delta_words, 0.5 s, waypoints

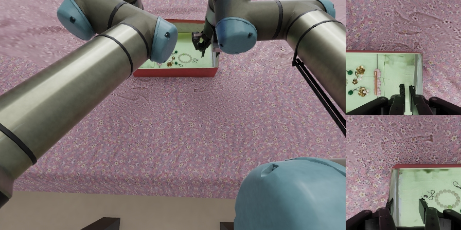R 119 635 403, 0 100 0, -100 0 0, 44. L -116 608 404, 0 100 -1, -100 0 -1, 8. Camera 683, -1 96 28, 100 1 0

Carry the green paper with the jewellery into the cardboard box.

R down 1 tipaway 0 close 1 L right 5 down 5 tipaway 0 close 8
